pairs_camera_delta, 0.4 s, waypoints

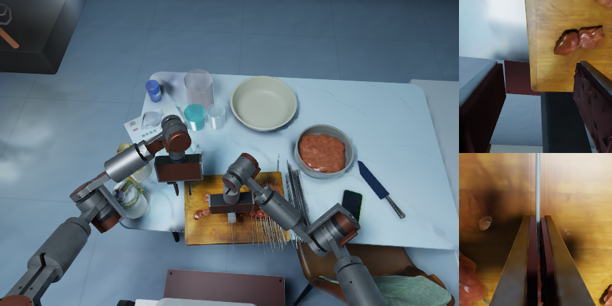R 6 228 1231, 0 47 88, -100 6 -3, 1. L -164 137 1177, 2 74 67, 100 -5 2, 38. Camera 1258, 0 -47 -88

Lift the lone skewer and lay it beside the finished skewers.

R: position x=+4 y=+3 z=+11 rotation rx=+0.3 ry=+0.4 rz=+0.5 grip=-1 | L: position x=+0 y=+0 z=+0 grip=+1
